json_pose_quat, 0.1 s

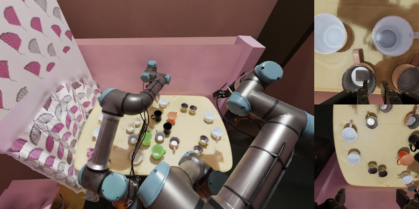R 376 -318 416, 48 1 -88, 0 100 1, 88. L 797 79 76, 0 0 -100, 0 100 0, 27. Camera -129 47 932, 67 0 -74, -1 -100 -1
{"right": {"position": [0.376, -0.318, 0.416], "rotation": [0.250, 0.002, 0.968, 0.005], "gripper": 0.088}, "left": {"position": [0.797, 0.079, 0.076], "rotation": [0.002, -0.002, -1.000, 0.000], "gripper": 0.027}}

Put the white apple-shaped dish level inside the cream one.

{"left": {"position": [0.797, 0.079, 0.079], "rotation": [-0.001, -0.002, -1.000, 0.001]}}
